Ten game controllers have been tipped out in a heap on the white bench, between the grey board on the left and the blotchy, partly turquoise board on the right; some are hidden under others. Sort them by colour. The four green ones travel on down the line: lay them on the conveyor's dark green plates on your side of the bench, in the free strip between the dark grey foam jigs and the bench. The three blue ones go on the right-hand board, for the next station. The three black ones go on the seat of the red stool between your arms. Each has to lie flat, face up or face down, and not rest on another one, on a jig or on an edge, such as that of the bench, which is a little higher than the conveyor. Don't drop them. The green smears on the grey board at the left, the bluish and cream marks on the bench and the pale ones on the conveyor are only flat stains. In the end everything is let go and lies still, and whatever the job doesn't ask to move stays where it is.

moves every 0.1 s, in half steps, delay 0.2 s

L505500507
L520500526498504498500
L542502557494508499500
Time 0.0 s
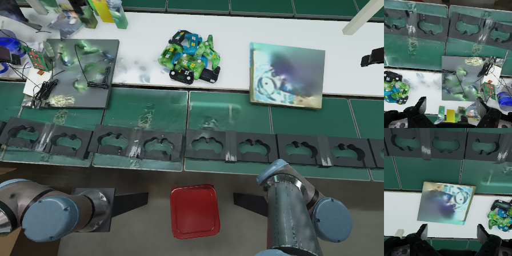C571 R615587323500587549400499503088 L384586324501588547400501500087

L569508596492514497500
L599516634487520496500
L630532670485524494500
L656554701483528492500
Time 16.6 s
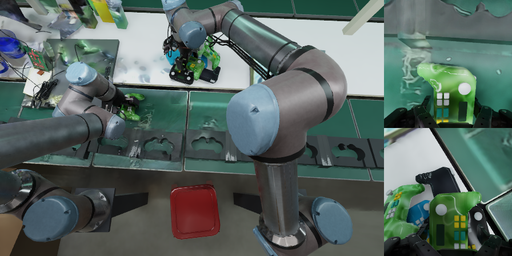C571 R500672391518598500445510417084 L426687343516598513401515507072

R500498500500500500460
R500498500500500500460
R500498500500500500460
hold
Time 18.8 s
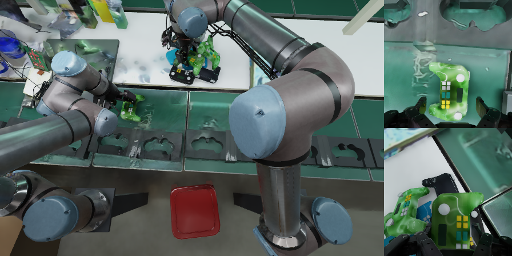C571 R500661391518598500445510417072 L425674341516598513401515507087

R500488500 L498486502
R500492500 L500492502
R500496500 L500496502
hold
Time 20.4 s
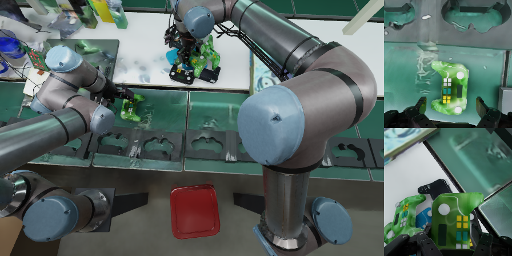C571 R503659387514599499434509425072 L425670342516598513401515507087

R570542356499588526490
R570546341499590526490
R569548333497588527490
R562548330495584525490
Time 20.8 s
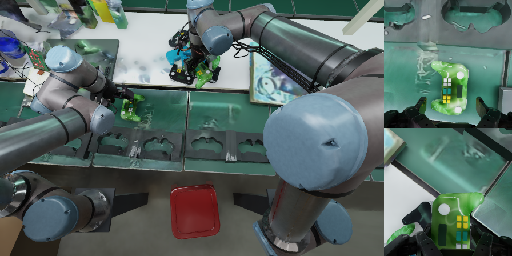C571 R511663373503600498413502451072 L425670342516598513401515507087

R557546337493578523490
R547542351493568521490
R537536372494558517490
R528528404496542513490
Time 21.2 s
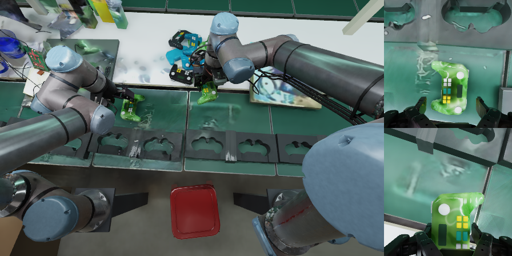C571 R518669353492600497402491484072 L425670342516598513401515507087

R516520435497528508490
R509512462499516506490
R505506479498508502490
R503504490
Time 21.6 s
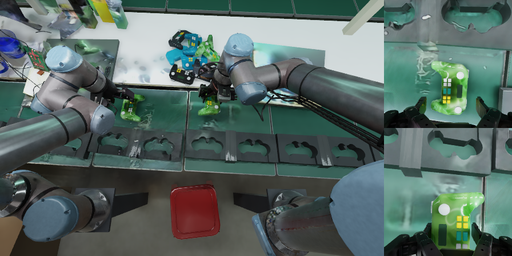C571 R522672341485599498401485504072 L425670342516598513401515507087

R501502496
hold
hold
hold
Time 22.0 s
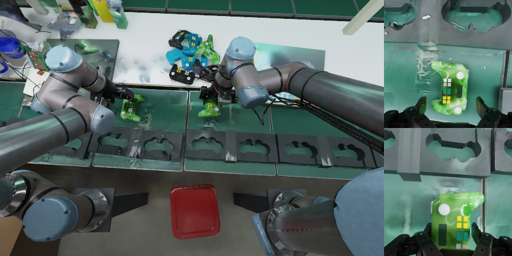C571 R522673339485599497401485506072 L425671342516598513401515507087

L503498506
L511494521
L524486543500504498500
L540478573502508498500
L558470601502512498500
L572466630504514497500
L587462656504516497500
L598462677504518497500
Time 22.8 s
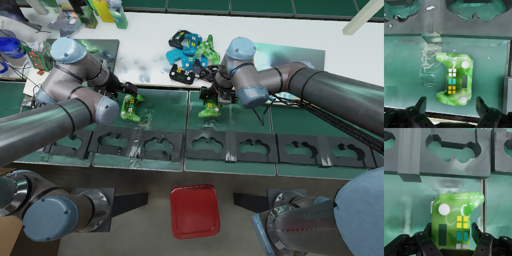C571 R523673339485599497401485506072 L428669347517598512402516509087

L607462696503520496500
L614468707505522495500
L618474716505524495500
L620482718505526495500
